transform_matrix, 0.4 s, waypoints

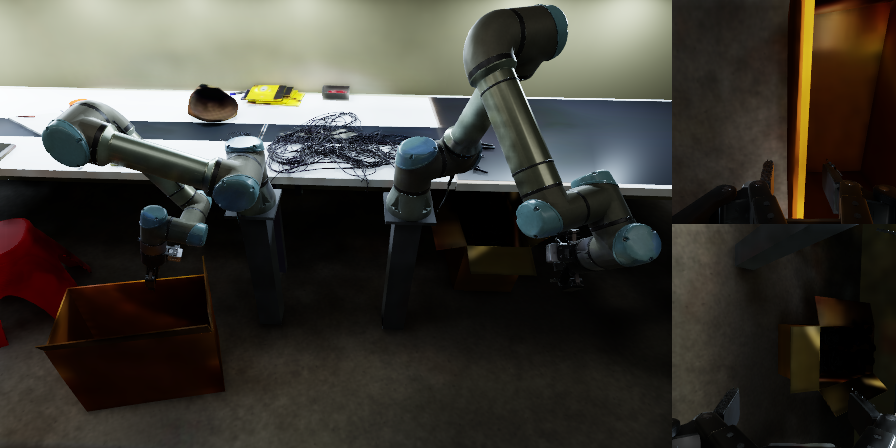R -292 -609 676, 62 0 -79, 79 0 62, 88. L -162 613 380, -4 29 -96, -98 -21 -2, 43. Camera -1049 -74 1419, 77 4 -64, 5 -100 0
right matrix: 0.004 0.788 0.616 -0.292 1.000 -0.003 -0.002 -0.609 0.001 0.616 -0.788 0.676; gripper: 0.088
left matrix: 0.208 -0.977 -0.044 -0.162 -0.934 -0.211 0.288 0.613 -0.291 -0.019 -0.957 0.380; gripper: 0.043

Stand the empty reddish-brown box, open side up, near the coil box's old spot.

left matrix: 0.210 -0.977 -0.044 -0.162 -0.933 -0.213 0.288 0.618 -0.291 -0.019 -0.956 0.363; gripper: 0.044
